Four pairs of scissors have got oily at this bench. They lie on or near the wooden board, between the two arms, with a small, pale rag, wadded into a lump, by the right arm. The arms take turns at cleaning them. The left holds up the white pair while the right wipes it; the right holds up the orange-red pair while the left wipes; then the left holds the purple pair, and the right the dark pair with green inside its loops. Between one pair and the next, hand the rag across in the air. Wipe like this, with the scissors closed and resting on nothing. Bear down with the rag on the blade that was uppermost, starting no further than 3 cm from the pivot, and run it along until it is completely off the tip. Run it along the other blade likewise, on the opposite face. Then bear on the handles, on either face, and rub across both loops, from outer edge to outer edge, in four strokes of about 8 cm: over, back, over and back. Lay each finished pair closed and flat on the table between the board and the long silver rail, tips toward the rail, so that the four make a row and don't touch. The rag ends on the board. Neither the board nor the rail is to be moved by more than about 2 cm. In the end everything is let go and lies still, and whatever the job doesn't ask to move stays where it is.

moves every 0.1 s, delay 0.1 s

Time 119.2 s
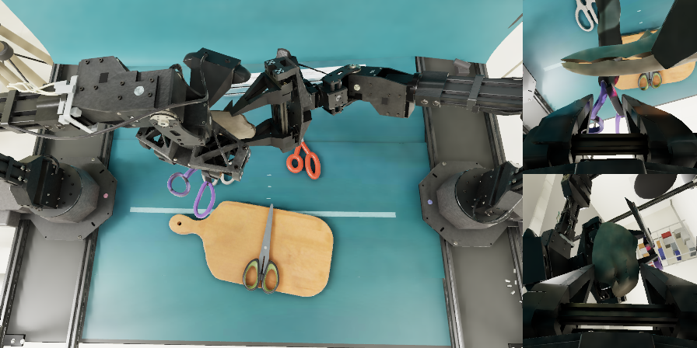C573 R487621306409489460509589455053 L474632293501600500594499465034

hold
R500502498
R500504497
R500505497
R500508496501499499490
R500512496
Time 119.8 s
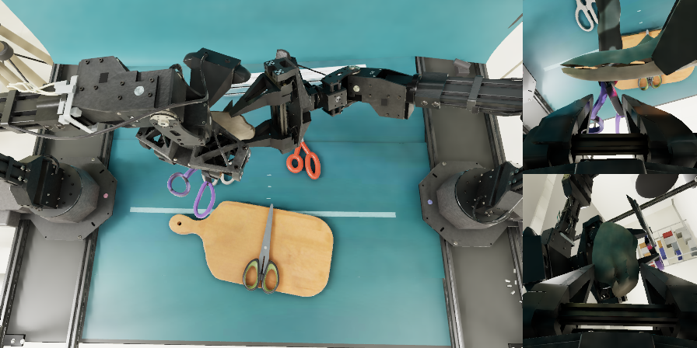C573 R487620306409488460508589455053 L474632293501600500594499465034

R500512497
R500514498
R501514499
R501517500
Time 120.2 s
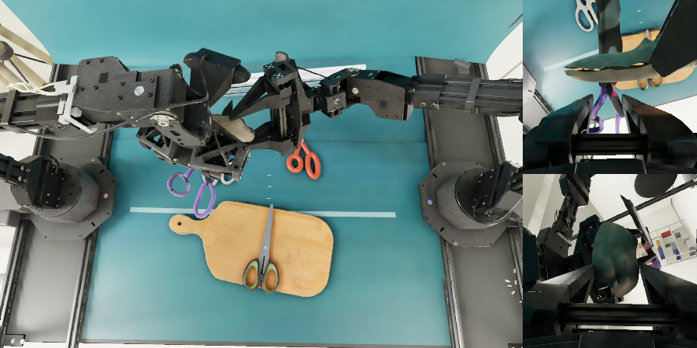C573 R486622305409489460508589456053 L474632293501600500594499465034

R501516499
R500517500
R500517500
R501514500
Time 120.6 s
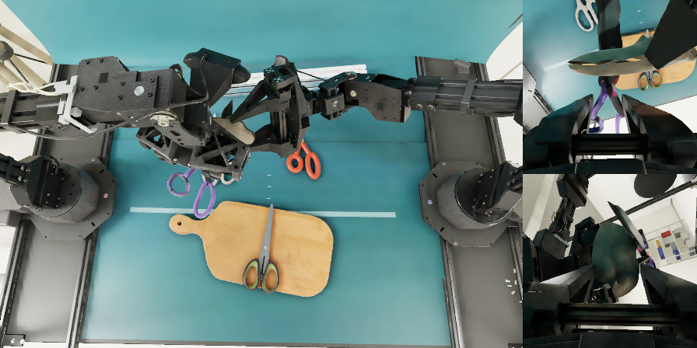C573 R486624305409488460508589456053 L474632293501600500594499465034

R500500500500500500490
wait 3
R501504502
R502507503501501498490
R506509510503502498490
